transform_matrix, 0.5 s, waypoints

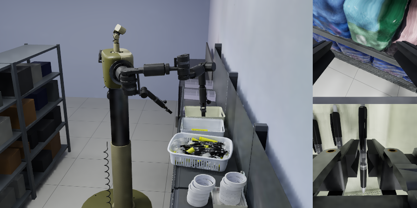R 565 -366 47, 2 -17 -99, -32 -93 15, 10. L 596 413 -206, 73 1 -69, 1 -100 0, 78. Base. Camera -290 -2133 849, 27 90 -34, 96 -28 0
right matrix: 0.947 -0.320 0.020 0.565 -0.312 -0.935 -0.169 -0.366 0.073 0.154 -0.985 0.047; gripper: 0.010
left matrix: 0.688 0.014 0.725 0.596 0.008 -1.000 0.011 0.413 0.725 -0.002 -0.688 -0.206; gripper: 0.078
base: 0.000 0.000 0.000

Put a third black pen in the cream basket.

right matrix: 0.946 -0.322 0.023 0.566 -0.314 -0.934 -0.170 -0.365 0.076 0.153 -0.985 0.028; gripper: 0.021
left matrix: 0.688 0.015 0.726 0.596 0.009 -1.000 0.012 0.413 0.726 -0.002 -0.688 -0.206
